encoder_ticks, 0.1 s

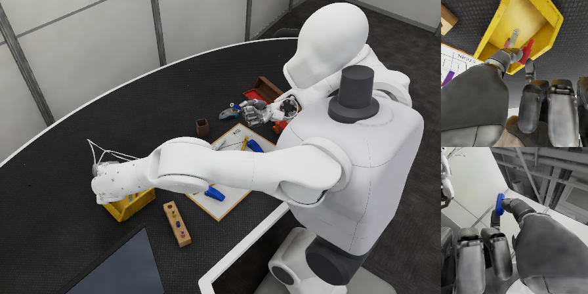R joints 79 -51 -22 94 24 24 21, 441 -59 256, 6 79 61, -49 -51 71, 12, tips -48 -86 192, -46 -105 192, -28 -79 95, -8 -80 88, 11 -87 81. L joints 110 -42 -74 52 -63 -22 22, 568 428 117, 9 0 -100, 99 -10 8, 10, tips -44 90 186, -45 110 188, -26 85 90, -5 87 85, 13 92 75. Camera -201 729 1111, 47 -50 -73, -73 -68 0
2946,1470,1793,3113,2319,2317,2287,12,-48,-86,192,-46,-105,192,-28,-79,95,-8,-80,88,11,-87,81,3304,1569,1210,2638,1336,1796,2303,10,-44,90,186,-45,110,188,-26,85,90,-5,87,85,13,92,75

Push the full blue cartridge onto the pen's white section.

2946,1470,1793,3113,2319,2317,2287,0,-48,-86,193,-46,-105,192,-28,-79,95,-8,-80,88,11,-87,81,3287,1574,1215,2625,1340,1793,2304,0,-44,89,186,-45,110,188,-26,85,90,-5,87,85,13,92,75
